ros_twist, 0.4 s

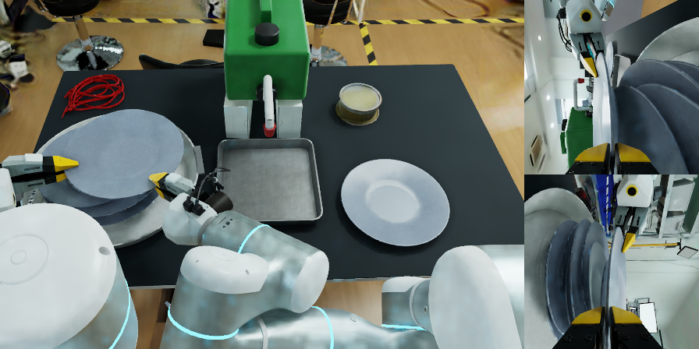R 606 232 151, 59 78 -22, 16 16 97, 4. L 643 402 153, 40 -89 -22, -8 21 -97, 4. Camera 57 38 845, 63 -2 -78, -2 -100 1

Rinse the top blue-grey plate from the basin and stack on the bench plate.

right_twist: {linear: {x: 0.003, y: -0.060, z: 0.014}, angular: {x: -0.02, y: 0.00, z: 0.00}}
right_gripper: {position: 0.000}
left_twist: {linear: {x: 0.002, y: -0.062, z: 0.010}, angular: {x: -0.01, y: 0.00, z: 0.00}}
left_gripper: {position: 0.000}
